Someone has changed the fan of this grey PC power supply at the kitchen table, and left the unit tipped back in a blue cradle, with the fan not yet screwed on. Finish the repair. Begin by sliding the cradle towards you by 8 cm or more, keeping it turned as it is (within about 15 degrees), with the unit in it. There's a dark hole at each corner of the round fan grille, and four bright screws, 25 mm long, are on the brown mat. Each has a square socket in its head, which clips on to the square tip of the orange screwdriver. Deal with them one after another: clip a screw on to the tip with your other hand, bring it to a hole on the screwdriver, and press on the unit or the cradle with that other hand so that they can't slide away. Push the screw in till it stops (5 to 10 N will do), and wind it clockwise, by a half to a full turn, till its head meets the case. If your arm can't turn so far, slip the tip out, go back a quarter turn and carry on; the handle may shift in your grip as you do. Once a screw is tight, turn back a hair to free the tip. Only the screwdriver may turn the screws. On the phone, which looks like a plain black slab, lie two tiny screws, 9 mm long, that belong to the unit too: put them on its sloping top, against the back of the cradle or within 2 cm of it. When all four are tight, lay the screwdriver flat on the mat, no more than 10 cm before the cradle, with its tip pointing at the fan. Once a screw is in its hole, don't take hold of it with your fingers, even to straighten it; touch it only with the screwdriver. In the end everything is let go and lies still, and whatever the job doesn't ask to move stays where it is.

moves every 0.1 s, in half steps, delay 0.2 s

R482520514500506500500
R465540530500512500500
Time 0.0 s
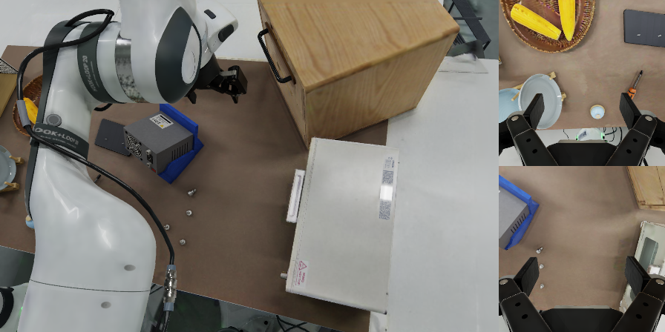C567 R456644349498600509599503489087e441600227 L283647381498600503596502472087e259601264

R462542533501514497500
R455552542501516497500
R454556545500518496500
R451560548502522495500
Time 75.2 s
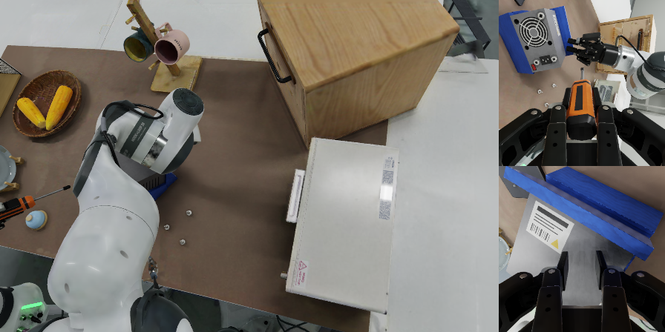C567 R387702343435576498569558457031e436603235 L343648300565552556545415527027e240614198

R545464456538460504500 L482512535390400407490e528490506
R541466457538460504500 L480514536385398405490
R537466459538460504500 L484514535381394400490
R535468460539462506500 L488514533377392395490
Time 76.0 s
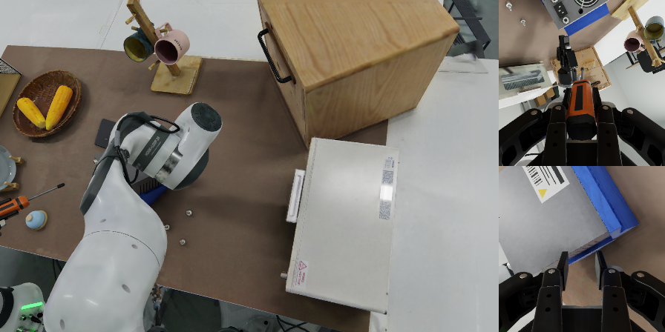C567 R397702332434575498574566513031e437600226 L342646300564551558447474581027e241615196

R535480460539460506500 L493516531359380378490
R533484460541462505500 L491516532357380377490
R532486461541462505500 L491516532356378375490
R532488461541462505500 L490518532353376374490
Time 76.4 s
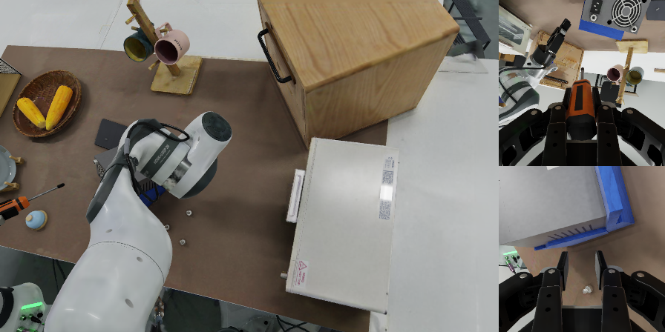C567 R401704327433574498567562540031e438599223 L343646299564551558423537553027e241614197

R530490464541462505500 L490518532352376372490
R529492464541462505500 L490516532352376372490
R529494464541462505500 L490516532352376371490
R528496467542462507500 L489516531352376371490
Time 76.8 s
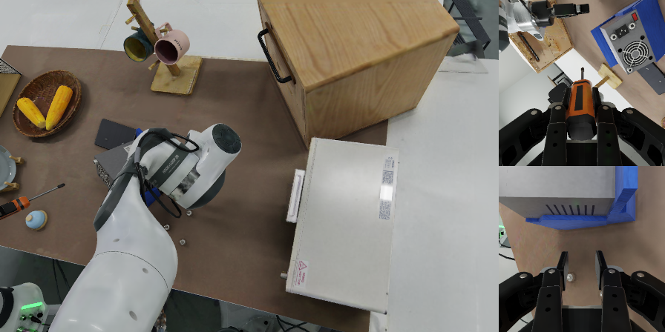C567 R404707321433574497556553564031e438598220 L343646299564551558442581493027e241614197

R526496470544462506500 L491518530352376371490
R525496472544462506500 L491518530352378372490
R524496475543464504500 L489520531355378374490
R522500480543464504500 L497540540377398395490
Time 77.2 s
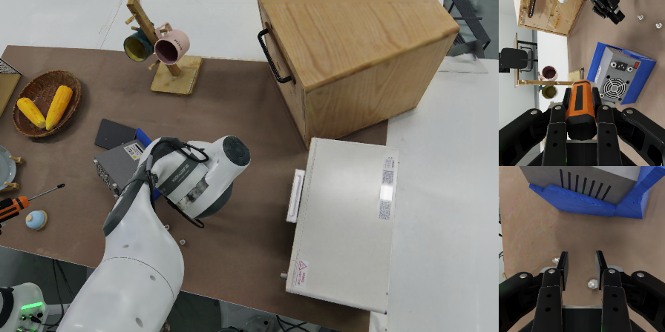C567 R407711316431573497539540583031e439598219 L343646299564551558497577436027e241614197

R521502483543464504500 L505560548400418416490
R518504491541468505500 L507578560424434436490e513474536
R517504499536474503500 L507582569444448454490e505468548
R516504507531480502500 L511578565456458462490
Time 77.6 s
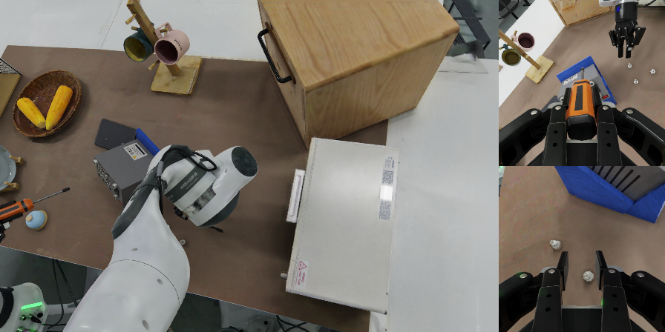C567 R409715312430572496520524595031e439598218 L345649300565551556545534417027e241613198

R513502510527484502500 L511568558464466470490
R512500514522486502500 L507558553467468472490
R511500517520488501500 L505548550470470475490
R512500519518490501500 L502542547473470476490
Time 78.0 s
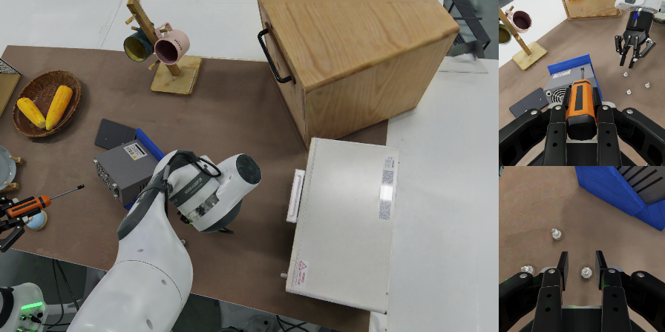C567 R409718310430571497508513599031e439598218 L348657303565551556554520418027e240611203

R510498520518492501500 L499538546475472476490
R510498520516494502500 L497538546476472478490e502484532
R509498518515494500500 L497538545476472478490
R509498518515494500500 L497540545476472479490
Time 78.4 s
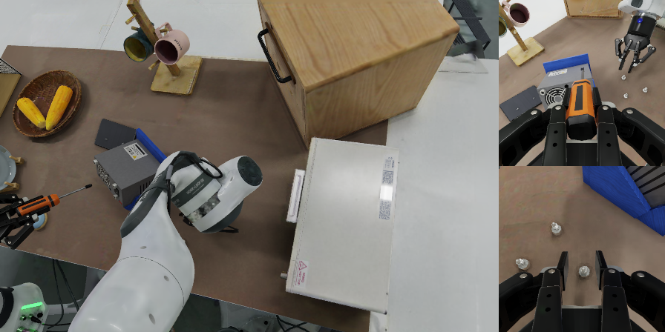C567 R409720310430571497502506600031e440598219 L350660305566551556557514419027e239609206

R509494518512496502500 L494534544477474481490
R508490520509498501500 L491530542478476483490
R508488520507502501500 L489524541481476484490
R508486520506502500500 L486522540481476486490
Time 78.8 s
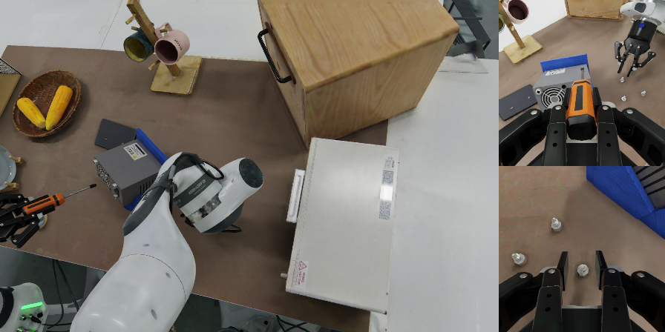C567 R410721310429571497498503600031e440598220 L351662305566550555559511420027e238608208

R508484520506502500500 L488522539481476486490
R510484520506502500500 L487522538481476486490
R508484518 L487522536484478487490
R506486515 L489516526487482490490
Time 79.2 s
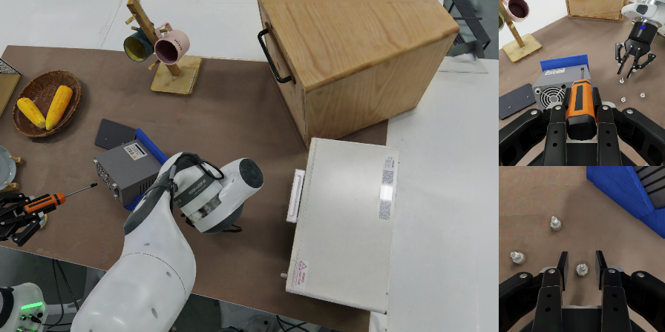C567 R410721311430571498499502600031e440598221 L351663307566550556561507421027e238608209

R504488509 L492508516491488493490
R503492503 L496500506494494496490
R500496500 L500496500
R498498496 L502494495
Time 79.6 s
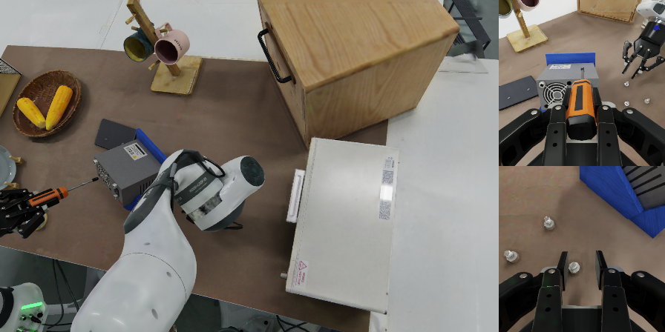C567 R411720313430571500499500600031e440598221 L349665311563551558567500426027e240607210

R498498496 L502496495
R498498496 L502496495
R498498496 L502496495
R498498496 L502496495
R498500494 L502496495
R498500494 L501496497
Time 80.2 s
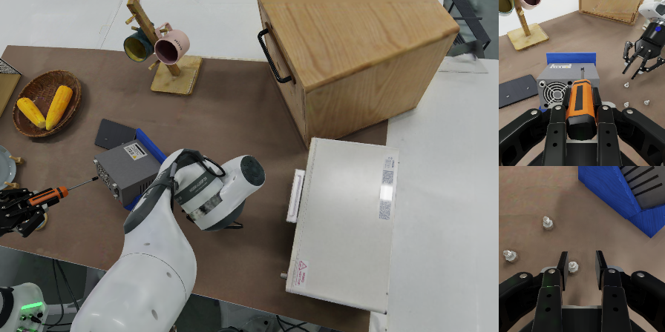C567 R411720313430571500499499600031e440598220 L349665311563551558568500426027e240607210

R498500494 L499496498
R498500494
R498500494
R498500496
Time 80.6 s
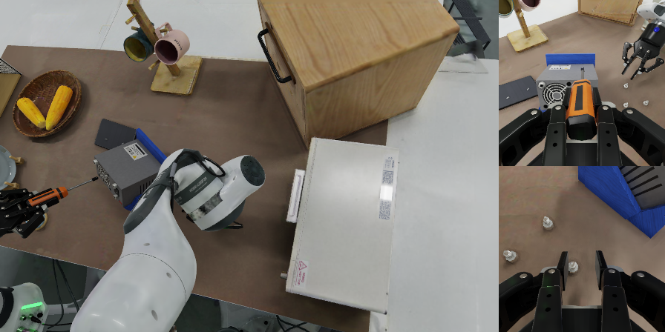C567 R411720313430571500499499600031e440598220 L349665310564550558567500426027e240607210

hold
hold
hold
hold
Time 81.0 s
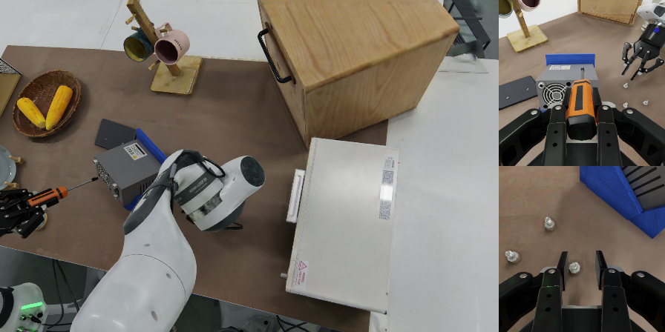C567 R411720312429571500499500600031e440598220 L349665310564551558567500426027e240607210

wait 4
R496514495 L503502497507506506490
R491528489 L505504491513512512490
R492526490 L505502491513512512490
R494534492 L510502487516514513490
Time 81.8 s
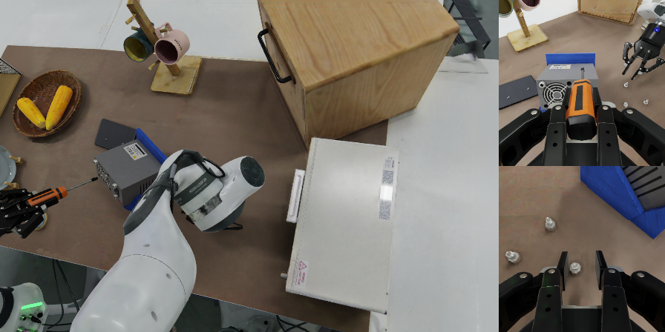C567 R410720312429571499499500600031e440598220 L349665310563551558566502425027e240607210

R497536497 L512502487516514513490
R496538500 L511502485518514512490
R496534502 L512500487515512511490
R499534507 L509498490511508506490
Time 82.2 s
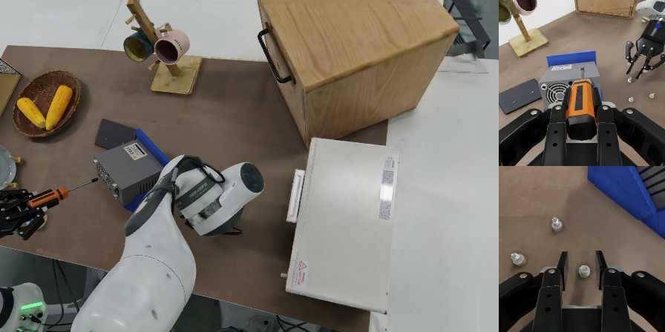C567 R409723309429570499499500600031e440598220 L349665309563551558562511423027e240607209

R500536511 L508498494508506503490
R501534513 L506498498505504502490
R501536513 L504498498505504502490
R501536513 L504498498505504502490
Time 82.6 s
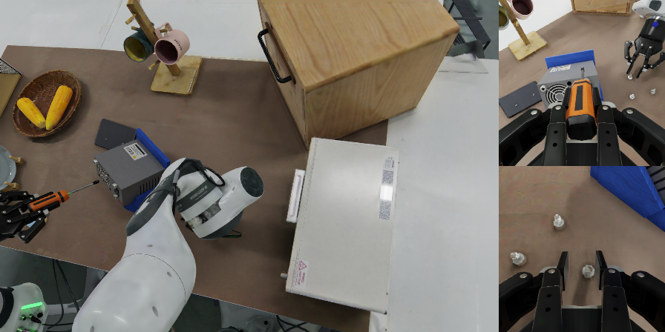C567 R409725308429570499499500600031e440599221 L350665308563551558560514421027e240607209

R501534513 L504498498
R501530513 L504498498
R501524513 L504498498
R501520513
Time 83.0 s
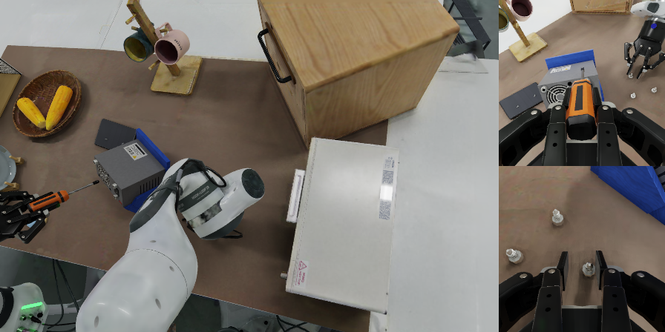C567 R409727308429570499499500600031e440599223 L350665308564551558559516421027e240607209

R501518513
R501518513 L500500504
R500516511 L500500504
R499512509
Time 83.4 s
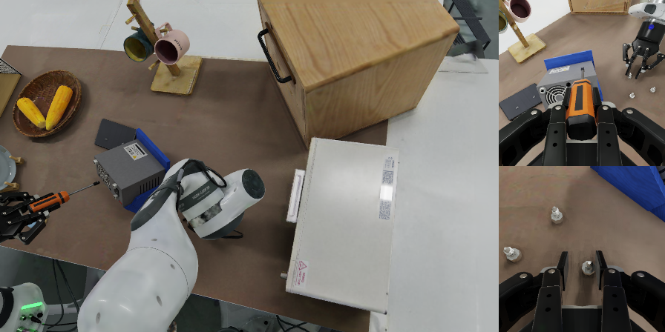C567 R409728308429570500499500600031e440599224 L351665308564551558558517421027e240607209

R499506509
R499500509
R500498506
R501496502
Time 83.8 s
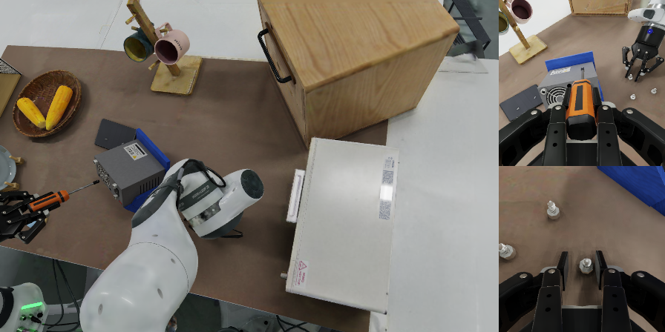C567 R409730309430571500499500600031e440600225 L351665308564550558559517421027e240607209

L500504500
L500504500
L500504500
hold
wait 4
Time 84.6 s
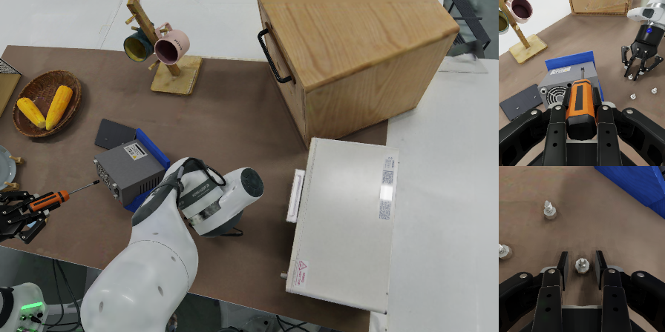C567 R409730310430571500499500600031e440600226 L351665308564551558559517421027e240607209

hold
R498498496500500500469
R499498498500500500469
R499498498500500500470
R499498498500500500486
R501498497500500500486
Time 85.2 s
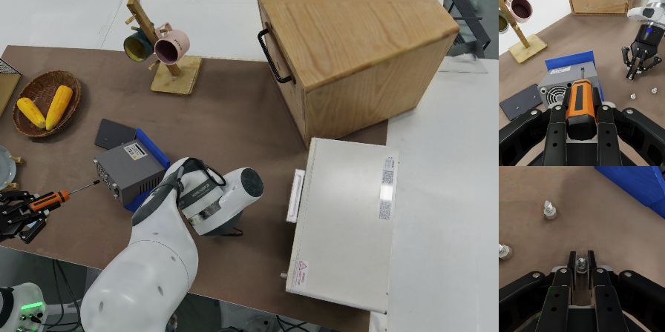C567 R409730310430571500499500600014e440600225 L351665308564551558559517421027e240607209

R501498497500500500486
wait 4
R498472496
R497448497
R493434499493506503490
R490430497484512504490
R490440497472520505490
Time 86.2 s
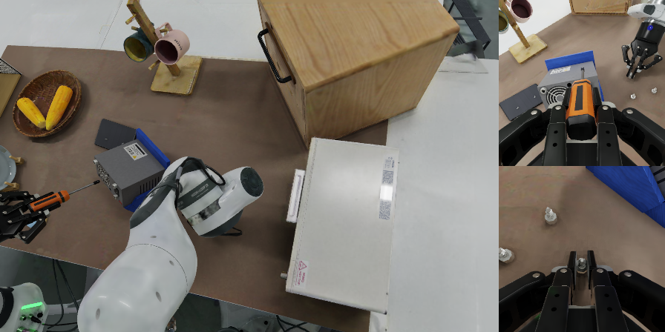C567 R408725310428570501500499600014e440599223 L351665308564551558559517421027e240607209

R490452497463524509490
R489462500456526509490
R489466505454528510490
R488466507453528511490
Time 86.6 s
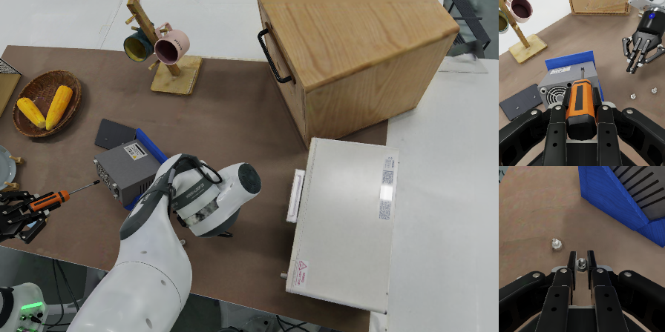C567 R405716309424565499511513599014e439598218 L351665308564551558559517421027e240607209

R485464511453528511490
R484462513451530512490
R483460516451530512490
R482460518449530512490
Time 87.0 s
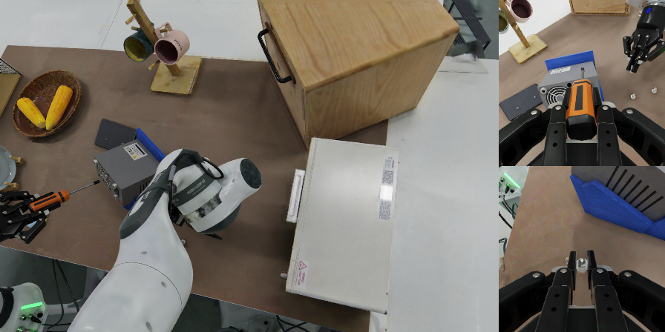C567 R402711309420560496522535591014e439598217 L351665308564551558559517421027e240607209

R482460518449528512490
R482460518449526512490
R482462520449526512490
R482464520448526511490
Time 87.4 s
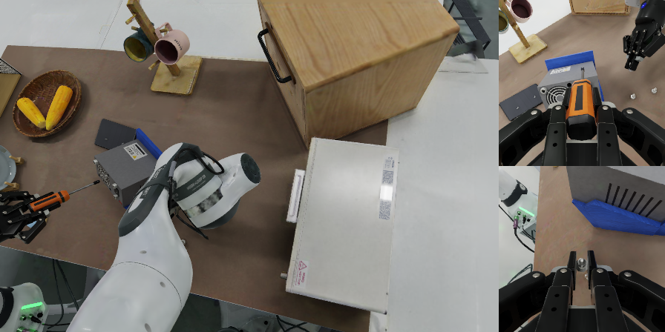C567 R398704309416554493530557576014e440598217 L351665308564551558559517421027e240607209

R483466522446524511490
R483468522445524509490
R483468522444522510490
R484472524444522510490
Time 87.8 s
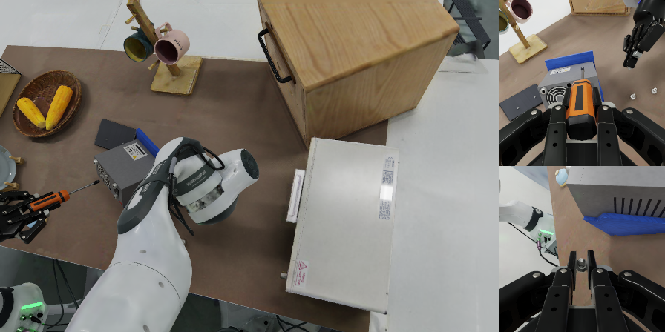C567 R394698309412547491535575556014e440598218 L351665308564551558559517421027e240607209

R483474527444520510490
R484478528442518511490
R484480528442518511490
R482484531441516509490
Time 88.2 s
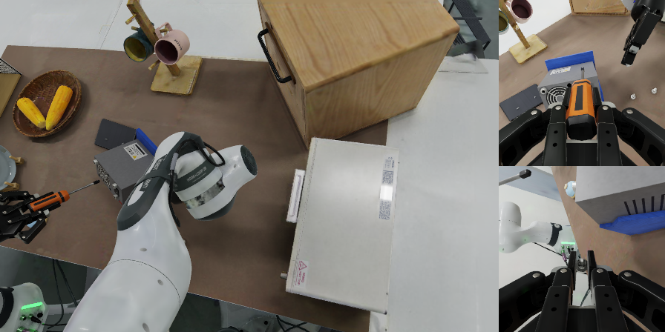C567 R390692310409540489535588532014e440598219 L351665308564551558559517421027e240607209

R482486531441516509490
R480486534441514509490
R476486536441512509490
R471490540440510507490
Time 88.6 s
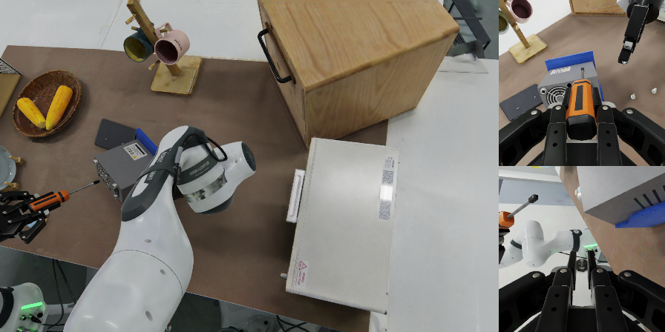C567 R387688311406532487532595505014e440599222 L351665308564551558559517421027e240607209

R467492542438510508490
R464498545438508506490
R463502546438508506490
R463506548438506506490
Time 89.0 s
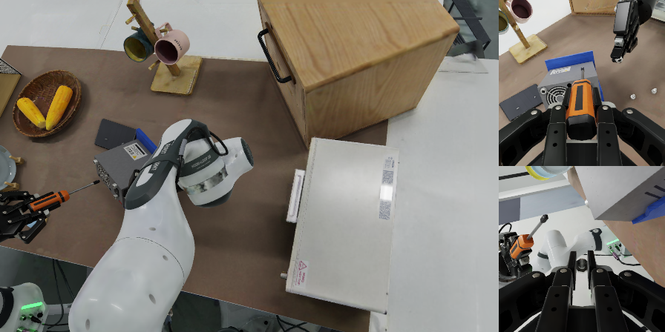C567 R384684314404525486528594481014e440600226 L351665308564551558559517421027e240607209

R462510550438504508490
R463512552438504506490
R464514554438502506490
R464514554438500506490
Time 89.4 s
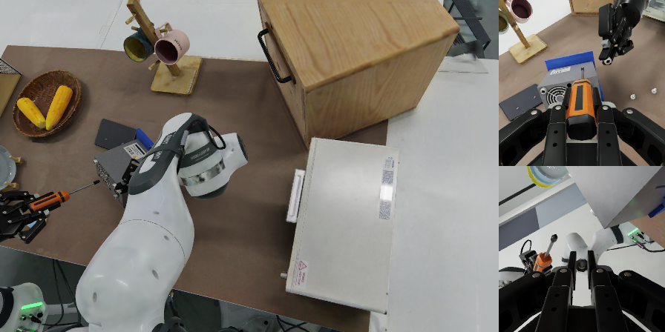C567 R378683318403517483523585452014e440602233 L351665308564551558559516421027e240607209

R465512551440500507490
R474514543452500505490
R477512533462498503490
R478506524470498501490
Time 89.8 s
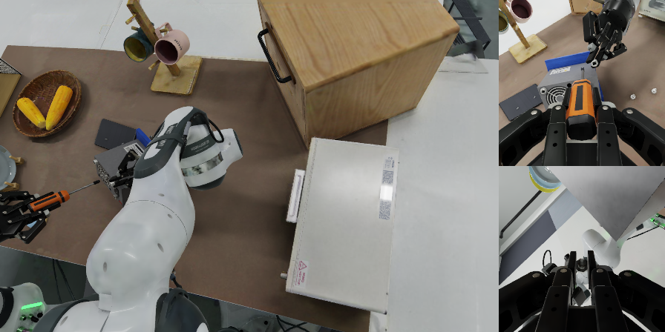C567 R373683323402509481520571432014e440605240 L351665308564551558559516421027e240607209

R476502521475498502490
R482502518479498502490
R481502512484498502490
R481500506487500501490
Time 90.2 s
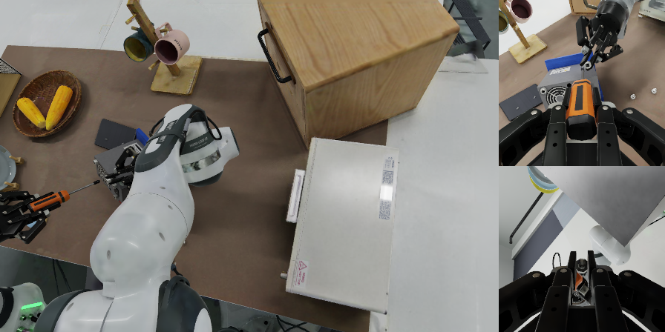C567 R371682324402507480520564426014e440606242 L351665308564551558559517421027e240607209

R483502507489500500490
R488504507489500500490
R492506507489500500490
R495508509491500499490
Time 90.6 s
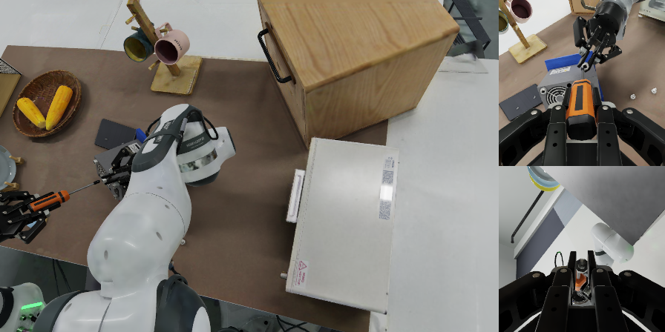C567 R369681324402505479519563425014e439606242 L351665308564551558559517421027e240607209

R496508510491500499490
R496508510491500499490
R497508510491500499490
R497508510
